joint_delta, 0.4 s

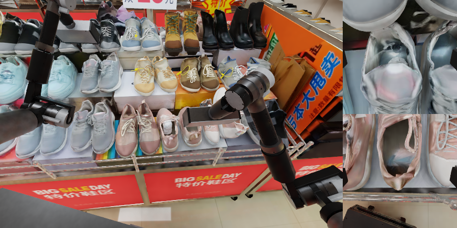R joints 153 -98 -127 -94 26 117 32, 552 -12 169, 47 18 -87, 35 -94 0, 82. L joints -145 -77 100 -85 -9 107 -18, 788 553 272, 52 13 -85, 24 -97 -1, 82. Torso joints 530. Base. Head 13 47. Camera 139 16 638, 67 13 -73, 23 -97 3

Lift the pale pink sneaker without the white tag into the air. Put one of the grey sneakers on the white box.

R453508480528470430476500 L537508492518507444498499 B500500500 E500500
